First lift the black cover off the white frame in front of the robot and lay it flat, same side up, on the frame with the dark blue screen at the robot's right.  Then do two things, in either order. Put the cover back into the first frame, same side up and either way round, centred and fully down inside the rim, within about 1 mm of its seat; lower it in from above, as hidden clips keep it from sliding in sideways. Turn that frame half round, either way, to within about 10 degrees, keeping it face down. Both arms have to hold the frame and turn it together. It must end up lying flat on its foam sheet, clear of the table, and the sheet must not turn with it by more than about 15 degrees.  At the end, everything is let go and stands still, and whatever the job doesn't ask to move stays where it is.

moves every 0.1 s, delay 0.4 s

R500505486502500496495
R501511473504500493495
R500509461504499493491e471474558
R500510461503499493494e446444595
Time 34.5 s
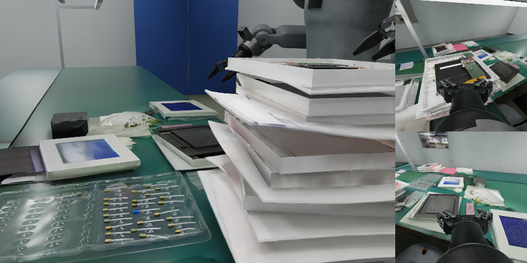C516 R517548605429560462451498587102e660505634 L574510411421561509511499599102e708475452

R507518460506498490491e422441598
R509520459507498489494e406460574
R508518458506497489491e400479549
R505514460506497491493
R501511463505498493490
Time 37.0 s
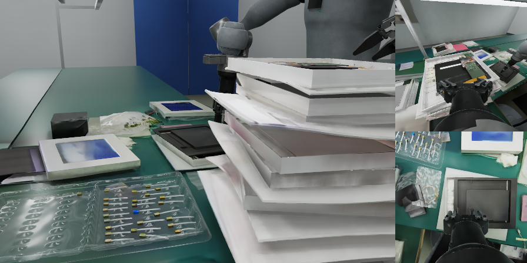C516 R521579525489599496453498588043e531503620 L574510411421561509511499599102e708475452

R496502493502500499500
R498502494
R499503494501500499500e489483488
R500503494e487477487
R496501496502500500500
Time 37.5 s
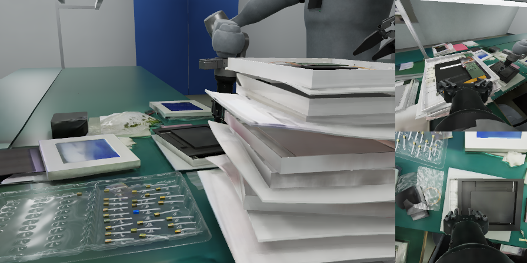C516 R520581519493600500454497589038e524496611 L574510411421561509511499599102e708475452

R498502497
R499502497e492483490
Re492483493
R496499501
hold
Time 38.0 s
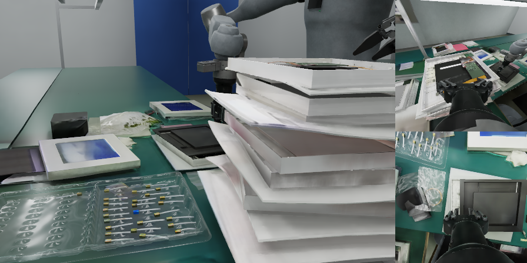C516 R520583516495600501454497589038e520490606 L574510411421561509511499599102e708475452

hold
hold
hold
R501510500501499499500
R503521500
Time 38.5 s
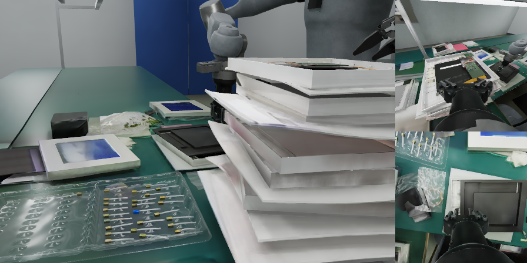C516 R520583516495600501454497589038e519487604 L574510411421561509511499599102e708475452

R503522502
R503516502e497495494
R500509501e495489493
R498504501
R499502501501500500462
R500501500500500500462
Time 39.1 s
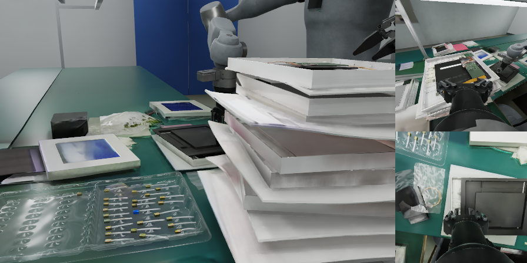C516 R520589516496600502453496588038e519489602 L574510411421561509511499599102e708475452

R502500498499500499474
R501500501500500500482
R501500501500500500482
R500500501500500500482
R500492500
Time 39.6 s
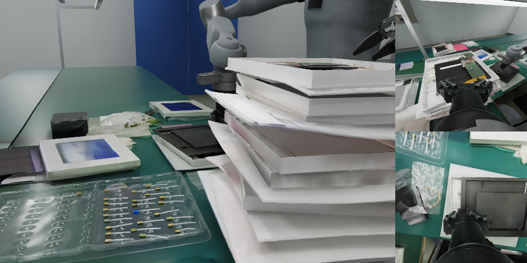C516 R520591516496600502453496588019e518486601 L574510411421561509511499599102e708475452

R500484500
R499472499
R497465498
R497476498e495482501
R498491498e497489499
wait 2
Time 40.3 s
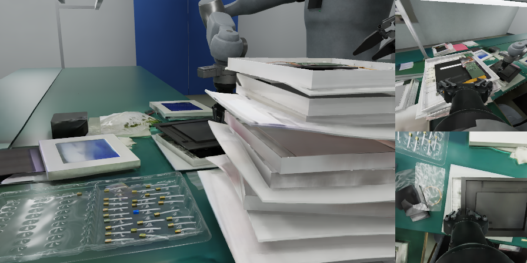C516 R521584516497600503453496588019e517483602 L574510411421561509511499599102e708475452

R499498499
R499498499
hold
hold
hold
R497498514
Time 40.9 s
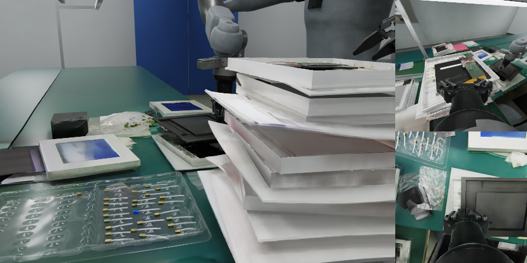C516 R521580516496600502453496588019e516479603 L574510411421561509511499599102e708475452

R495497527
R492497536500501500490
R494497536
R494497536
R494497535500501500490e506485532
R494497535e507484531
R493497536500501500490
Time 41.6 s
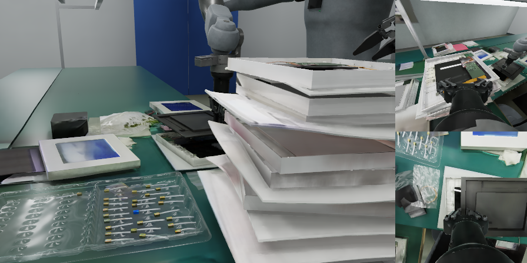C516 R519579524496600502453496588019e517477610 L574510411421561509511499599102e708475452

R494498536
R494498536500501499490
R494498536
R493498536500502500490
R494498536
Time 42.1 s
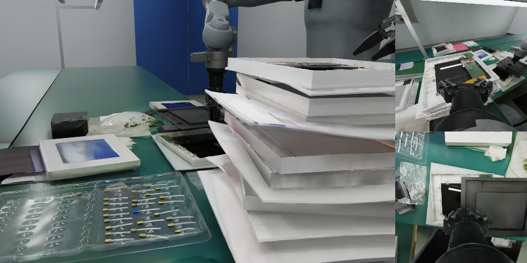C516 R515577544497600502455497589019e521471628 L574510411421561509511499599102e708475452

R495498535e517486527
R494498536e517485526
R493498536500501500490
R493498537
R494499536500502500490
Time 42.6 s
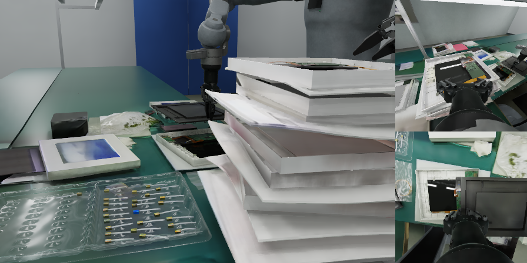C516 R512576561498600501456498590019e529467644 L574510411421561509511499599102e708475452

R494499536
R495499536e514475515
R494499536500502500490
R492499538
R492500539e507464503
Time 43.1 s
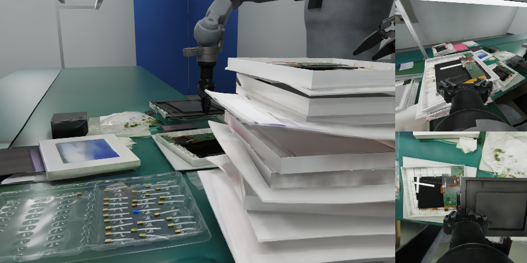C516 R509575578497600501457498590019e539461655 L574510411421561509511499599102e708475452

R492499539e506465501
R491498540501502500490
R492499539
R492501539e507478500
R492501538e505479499
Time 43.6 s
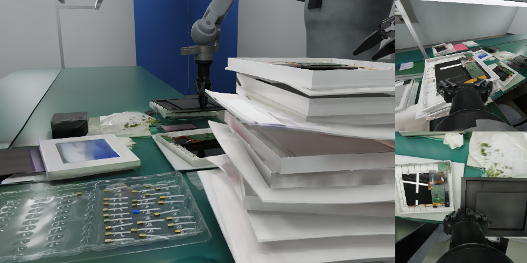C516 R507575593498600500459499591019e544448660 L574510411421561509511499599102e708475452

R492500539501502500490
R492500538
R493501538e506487500
R493500538e504487499
R492500539502502500490
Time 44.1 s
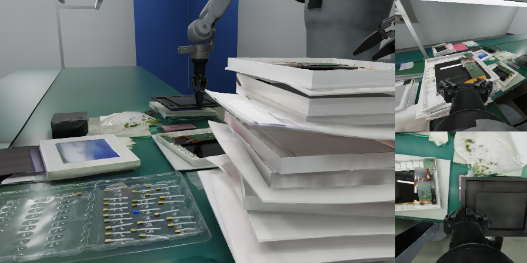C516 R503575613498600500460499592019e548436661 L574510411421561509511499599102e708475452

R492500538
R493502538
R493504538e497491495
R494508537500502500490e490491490
R494509535
